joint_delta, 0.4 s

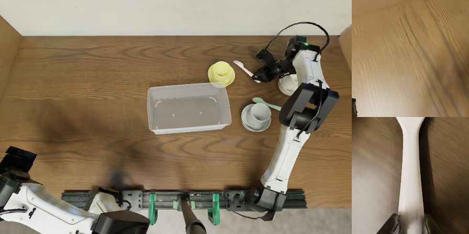R joints -17 152 134 -68 -28 -53, 523 -337 22, 20 43 -88, 61 -76 -23, 18. L joints 69 55 45 -35 0 1, 100 523 201, 23 66 -71, 94 -34 -1, 92. Camera 63 32 788, 32 0 -95, 0 -100 0

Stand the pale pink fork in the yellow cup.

R530444510460484732482 L500500500500500500501
